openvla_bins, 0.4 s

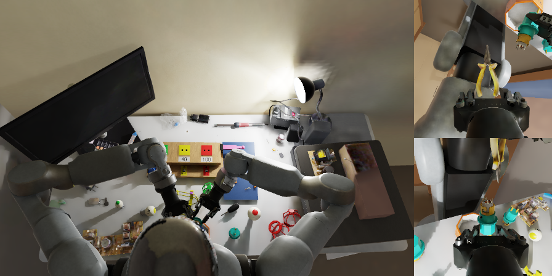R -42 330 1191, -53 81 25, -84 -54 -3, 34. L -65 327 1002, 39 92 4, 81 -36 46, 55. Camera 1305, 2 -44 -90

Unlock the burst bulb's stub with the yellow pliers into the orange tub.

128 128 128 128 128 128 0 147 120 111 151 171 157 33
